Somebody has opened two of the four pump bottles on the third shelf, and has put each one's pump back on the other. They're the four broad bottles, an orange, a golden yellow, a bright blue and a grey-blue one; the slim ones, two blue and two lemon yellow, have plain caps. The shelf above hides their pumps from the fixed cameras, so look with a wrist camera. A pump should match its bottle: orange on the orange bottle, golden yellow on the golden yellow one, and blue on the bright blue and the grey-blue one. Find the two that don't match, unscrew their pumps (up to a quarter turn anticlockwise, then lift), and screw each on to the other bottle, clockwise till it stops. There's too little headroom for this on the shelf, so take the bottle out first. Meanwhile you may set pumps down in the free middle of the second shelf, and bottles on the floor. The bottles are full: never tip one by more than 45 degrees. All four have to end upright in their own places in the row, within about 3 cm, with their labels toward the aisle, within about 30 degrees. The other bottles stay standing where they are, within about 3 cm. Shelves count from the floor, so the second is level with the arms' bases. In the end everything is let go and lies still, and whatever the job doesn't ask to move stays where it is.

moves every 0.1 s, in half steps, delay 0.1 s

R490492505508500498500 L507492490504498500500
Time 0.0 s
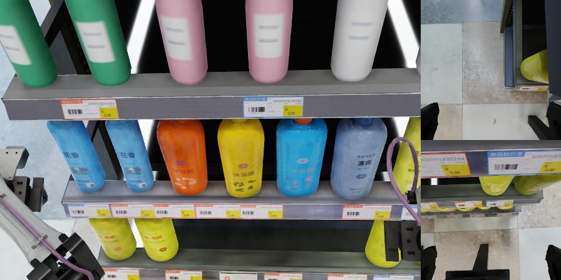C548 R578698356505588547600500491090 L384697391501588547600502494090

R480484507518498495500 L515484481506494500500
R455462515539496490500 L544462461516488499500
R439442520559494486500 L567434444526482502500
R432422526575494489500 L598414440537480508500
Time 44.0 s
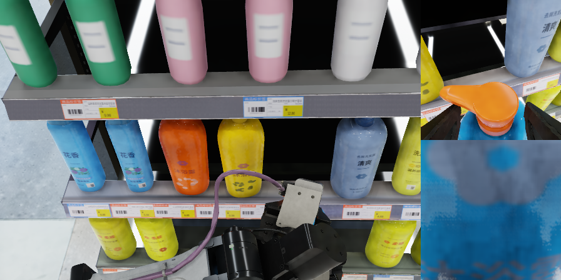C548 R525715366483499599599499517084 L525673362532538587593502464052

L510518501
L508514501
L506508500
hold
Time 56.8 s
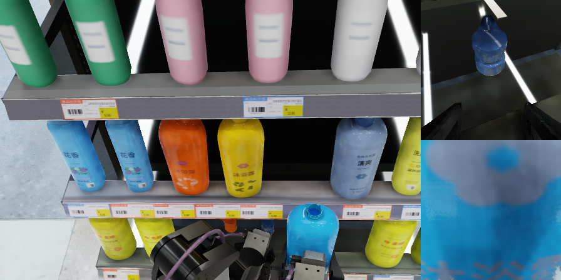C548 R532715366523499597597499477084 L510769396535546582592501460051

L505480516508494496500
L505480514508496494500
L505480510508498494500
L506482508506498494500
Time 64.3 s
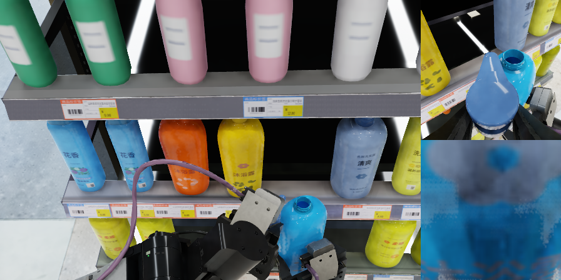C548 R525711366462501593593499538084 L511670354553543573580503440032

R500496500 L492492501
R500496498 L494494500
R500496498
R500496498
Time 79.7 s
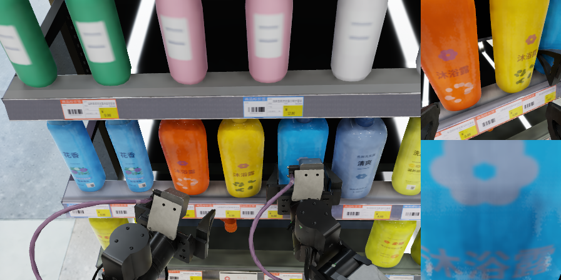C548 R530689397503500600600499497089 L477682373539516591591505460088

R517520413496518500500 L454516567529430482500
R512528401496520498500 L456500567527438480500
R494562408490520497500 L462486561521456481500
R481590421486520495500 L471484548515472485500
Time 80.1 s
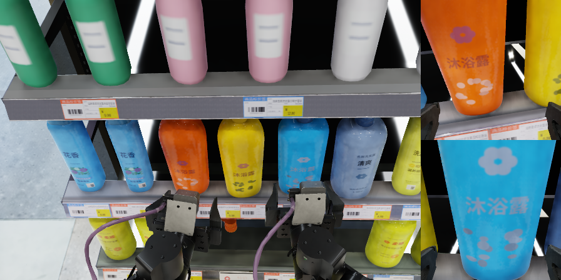C548 R527690381501499600600500499089 L475687383515506599599506485088

R465620448484516495500 L476480528511482487500
R456636469484512495500 L483486511509490489500
R452642497482508499500 L488494505505494492500
R447636515482502505500 L488498503504494494500
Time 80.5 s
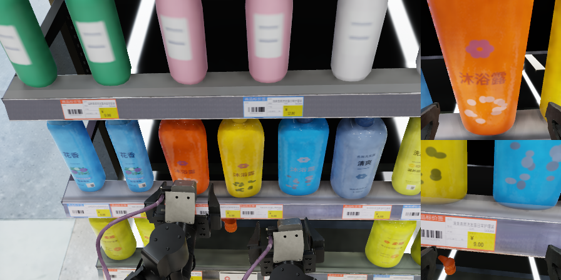C548 R516712374499510599599490502089 L473684386510501600599502490088

R448628533481500513500 L488504503502496496500
R445622544481496517500 L488506503
R443622554479496517500 L490508501
R440616560479496519500 L496508498
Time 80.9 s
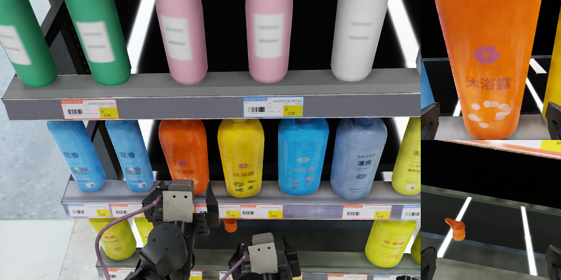C548 R508733378497523597599487507089 L472684387508500600600501492088

R434602570481494521500 L498504498
R433594578483494523500
R441586582487496521500
R445582582489496519500
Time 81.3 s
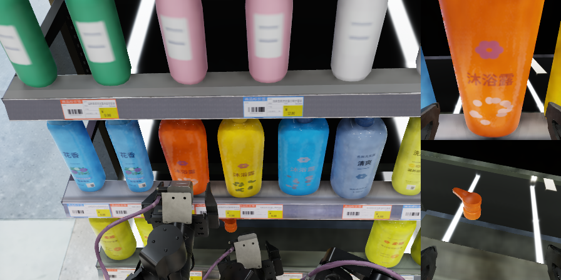C548 R499756390492539592599491513089 L472685386508500600600500492088

R458558563493498516500
R469540548497498514500
R482516527501502510500
R491506519502504508500
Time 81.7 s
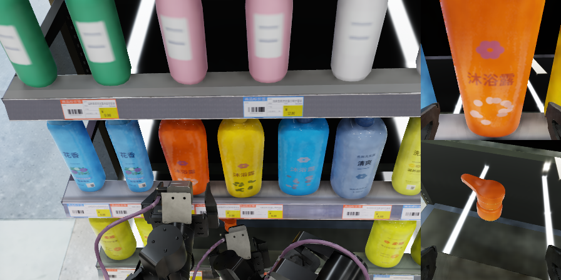C548 R493765397486543589598496517089 L472685386508500600600500492088

R501502512502506506500
R505502510504508504500
R509504509504510504500
R509504511504510502500
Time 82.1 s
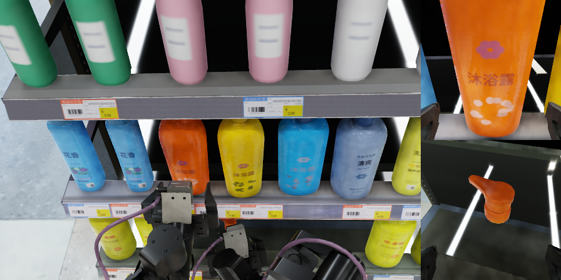C548 R492765398484543589598498519089 L472685386508500600600500492088

R511502509504510502500
R511498509504508500500
R508496505502506500500
R504498504
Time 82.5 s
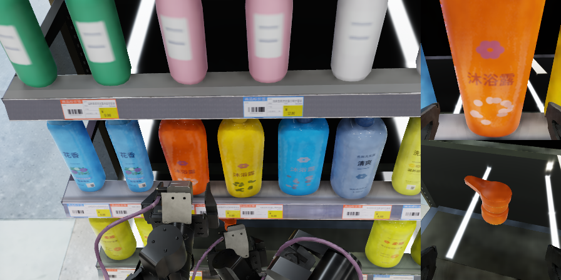C548 R493765399486542590599499516089 L472685386508500600600500492088

hold
hold
R502504498
R502504498
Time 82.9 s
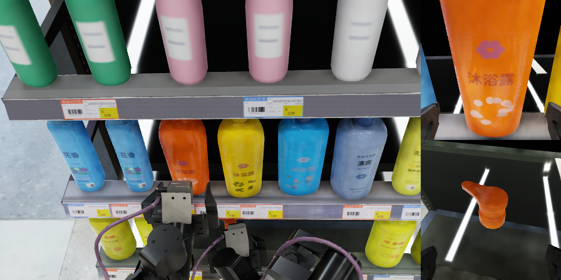C548 R493764399487541590599499514089 L472685386508500600600500492088

R502506498
R502506498
R502504498
R502504498
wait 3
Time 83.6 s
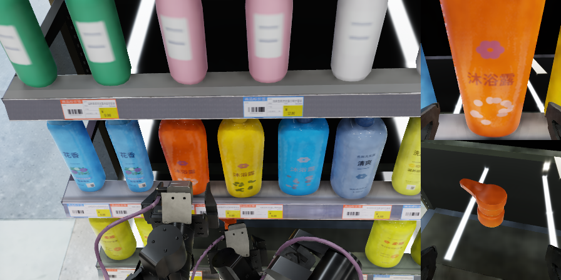C548 R493765399488542590599498514089 L472685386508500600600500492088

hold
R498504506500500500495 L502500506
R499508514500500500495 L505500510
R496514536 L512500525500502500500
R492516557 L517500541500506500500
R486508567 L520498557500506500500
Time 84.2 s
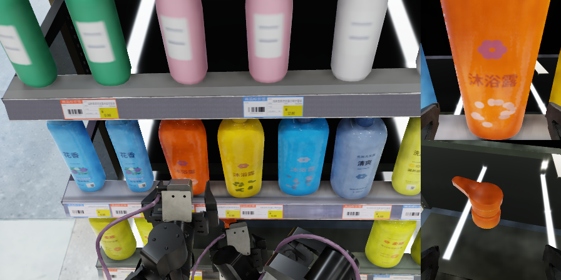C548 R494767402490543590599498513085 L472686389506501600600501494088

R482502565502494502500 L520490565502508498500
R481496547502494502500 L520476559506508496500
R482498529502492500500 L515462553510506493500
R485502511500494500500 L512456535512506493500
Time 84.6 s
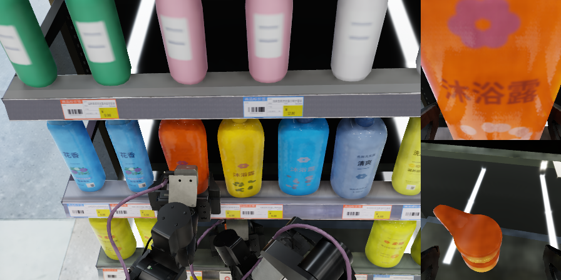C548 R493767413490541590599500512085 L473692400506508600600504494088

R488504503500494498500 L507454522513502491500
R490502503 L507458512512502493500
R490500503 L508464507510502495500
R492500502 L506468506508502496500
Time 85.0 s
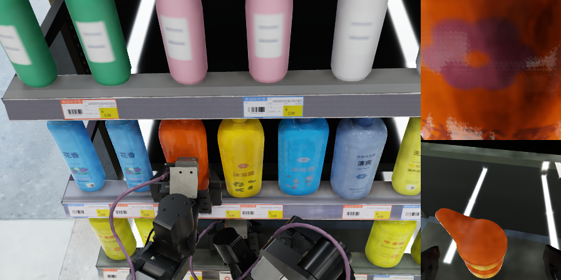C548 R493768413489542590599499513085 L473690403506505600600503494088

R492500502 L506470504508502496500
R492500502 L506470504508502496500
R494500500 L506472504508502496500
L506476502506502498500
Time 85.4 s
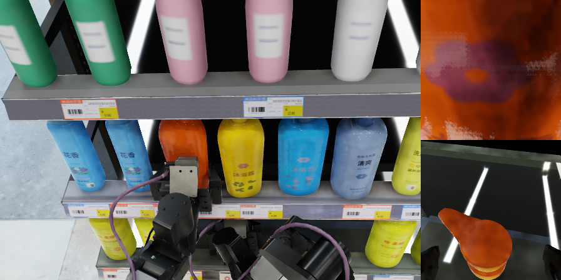C548 R492768413488542590599499514085 L473688403506503600600502494088

L504486502
L504494500
hold
hold
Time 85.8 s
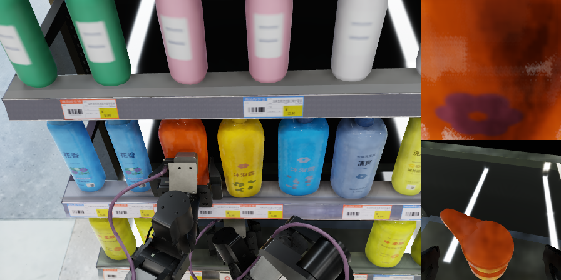C548 R492768413488542590599498514085 L474686403506501600600501494088

hold
R500498500500500502460 L502502500498502500460
R500498500500500502460 L500502500498500500460
R500498500500500502460 L502502500498502500460
R500498500500500500460 L502502500500502500460
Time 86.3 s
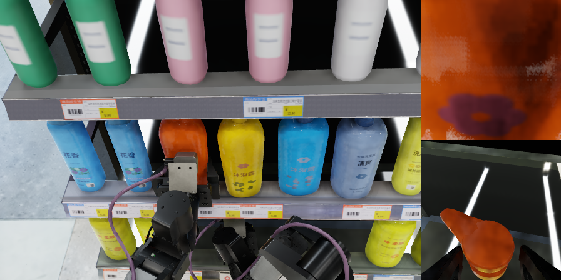C548 R492768413488542590599498514037 L473686403506501600600501494079

R500498500500500500463 L502504500500502500460
R500498500500500500470 L504504500
R500498500500500500470
R500498500500500500470
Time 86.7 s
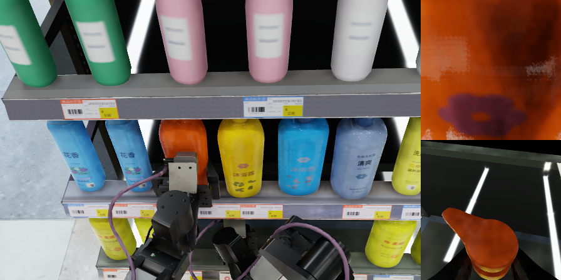C548 R492768413487542590599499514031 L473686403506501600600501494079

L502498500
L502492500
L502474498504502500490
L502454496506502498490
L502430494514500495490
L499406492523500491490
R502488494 L496406492527498488490
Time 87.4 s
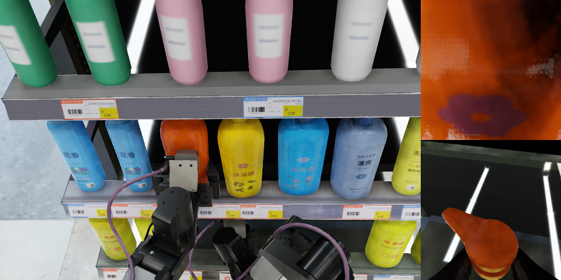C548 R492768413487542590599499514031 L474686404507505600600502493079

R501480488 L494408492529498488490
R503462460498494496490 L493408490529498486490
R506444434495490490490 L493408490529498486490
R501430394491478485490 L493408490529498486490
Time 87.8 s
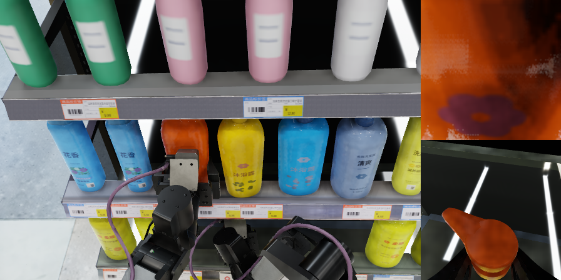C548 R493766411487543589599498515031 L474686404507505600600502493079

R498430370489468479490 L493408490529498486490
R505436357484460473490 L493408490529498486490
R513444355482454469490 L494410492531498486490
R518436367480450471490 L494410492531498486490
